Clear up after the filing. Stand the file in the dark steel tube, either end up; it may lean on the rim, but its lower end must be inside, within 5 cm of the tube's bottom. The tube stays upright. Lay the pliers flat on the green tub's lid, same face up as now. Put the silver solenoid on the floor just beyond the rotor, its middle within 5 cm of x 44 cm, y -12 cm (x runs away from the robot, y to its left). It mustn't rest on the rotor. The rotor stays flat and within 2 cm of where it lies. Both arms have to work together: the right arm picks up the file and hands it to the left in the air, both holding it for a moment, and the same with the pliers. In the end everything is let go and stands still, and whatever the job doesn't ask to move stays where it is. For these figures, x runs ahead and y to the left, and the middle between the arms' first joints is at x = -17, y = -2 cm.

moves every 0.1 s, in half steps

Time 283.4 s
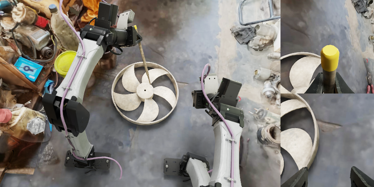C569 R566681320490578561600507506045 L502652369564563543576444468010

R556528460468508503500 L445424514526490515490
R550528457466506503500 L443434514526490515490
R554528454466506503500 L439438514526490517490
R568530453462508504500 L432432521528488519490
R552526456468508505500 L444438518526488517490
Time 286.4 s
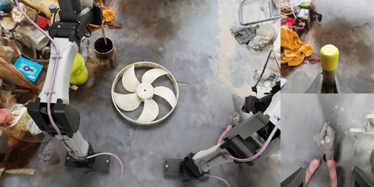C569 R623696304505600508596498473050 L462634392525542587596497474010

R482508466483502512500 L483456490515494505490
R482508466483502512500 L483456490515496505490
R483508468483502512500 L485456489515496505490
R483508468483502512500 L485456489515496505490
R483508468483502512500 L485456489515496505490
R483508468483502512500 L485456489514496503490
R482508466483502512500 L485456489514496503490
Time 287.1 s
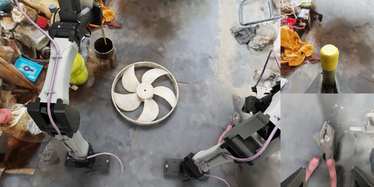C569 R623696303504600506596498473050 L462634392525542587596497474010

R483508470485502512500 L485456489514496503490
R483506476489502509500 L485456489514496503490
R484502482491502509500 L485456489514496503490
R486502483493502507500 L485458491514496503490
R486502483493502507500 L489470495510496503490
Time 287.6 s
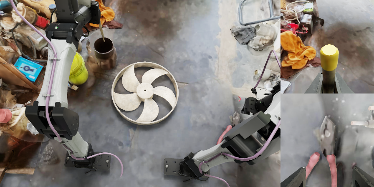C569 R623697302503600504596498472050 L461628391524538590597499475010

R486502483493502507500 L496488500506498503490
R486502483493502507500 L498504502
R486502483493502507500 L500510504
R486502483493502507500 L500508502
R486502483493502507500
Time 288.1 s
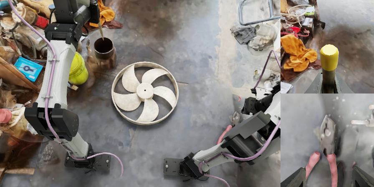C569 R622697301502600503596499472050 L460627391523536590597500475010

R489502487493502507500
R491502491494500505500
R495502494
R498502498
hold
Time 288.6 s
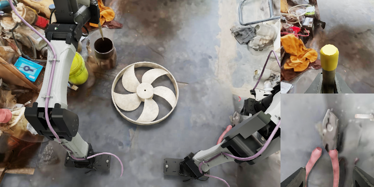C569 R621697300500600500596500472050 L460628391523536590597501475010

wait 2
R500520500500502502500 L502520504496500500490
R502536500 L503540508
R504560502500504500500 L503568512492500501490
R504580502 L504584516490500501490
R507582505 L504574516492500503490
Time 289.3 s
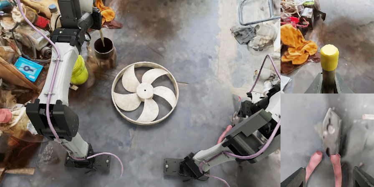C569 R621705299498600499596502472050 L460639392522542588597500476010

R513574509504506498500 L504570520494500503490
R515566513506506495500 L506576523494500503490
R515564511506506495500 L509592527492500503490
R511548507504504496500 L508576523492500501490
R509544507504504496500 L511586527490502501490
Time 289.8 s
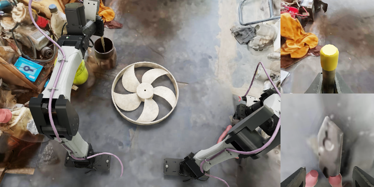C569 R622716300498600499595501470050 L460651394520545587597501477010

R507542505504504496500 L511592529488502503490
R504542504 L511590527488502503490
R502546502 L513602529484502504490
R502544502 L513604529482502504490
R500542502 L513598529482502504490
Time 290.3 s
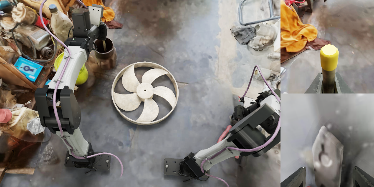C569 R623722300499600499595501470050 L460664398520550584597501476010

R500538500 L513594525482500504490
R500528500 L512578521484500504490
R500518500 L512560519488502501490
R498512500502502500460 L510540515492502501540
R498512500502502500460 L507526513494502501540
